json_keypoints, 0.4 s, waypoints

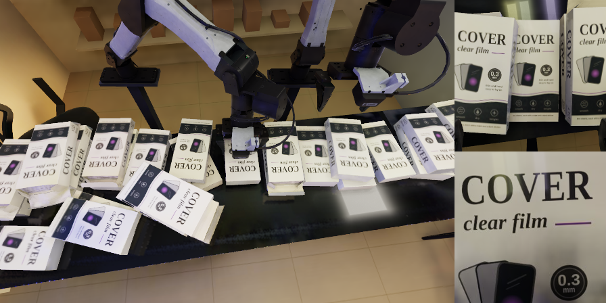R 321 91 43, 37 1 -93, 5 -100 1, 92. L 287 319 199, 37 0 -93, 1 -100 0, 98. Camera 604 51 583, -45 0 -89, 0 100 1
{"right": {"points": [276.7, 90.3, 154.6, 317.8, 147.3, 42.3, 323.7, 35.2, 43.7]}, "left": {"points": [242.5, 319.2, 311.1, 287.3, 260.4, 199.7, 286.1, 378.2, 199.3]}}

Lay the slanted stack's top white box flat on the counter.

{"right": {"points": [276.2, 90.0, 131.8, 318.2, 150.4, 20.1, 324.3, 32.3, 21.1]}, "left": {"points": [243.1, 319.6, 310.4, 287.4, 260.4, 198.9, 286.4, 378.6, 198.5]}}
